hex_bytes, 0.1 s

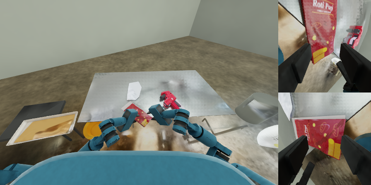R 97 627 388, -41 80 44, 61 60 -52, 50. L -14 629 367, 47 71 53, 47 -71 53, 44. Base. Head 0 45. Camera 709, 1 70 71, 100 -1 0

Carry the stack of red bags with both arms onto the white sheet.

7F18C68098367DB8215B076F7C08187F47D780964E7F97FD7F0800800
